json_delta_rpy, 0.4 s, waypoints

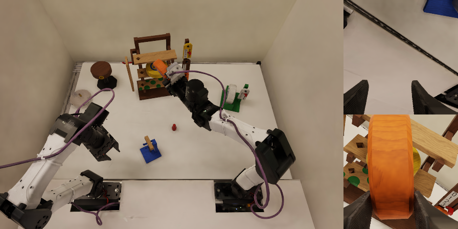R 393 -6 312, 84 55 -2, 52 -78 34, 34. L 105 211 209, 15 -11 -98, 68 -71 18, 40. Camera -166 -8 964, 50 -1 -86, 0 -100 1

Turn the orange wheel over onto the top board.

{"right": {"position": {"x": -0.1, "y": 9.7, "z": 1.9}, "rotation": {"roll": 50.0, "pitch": 27.2, "yaw": 12.7}, "grip": 0.00}}
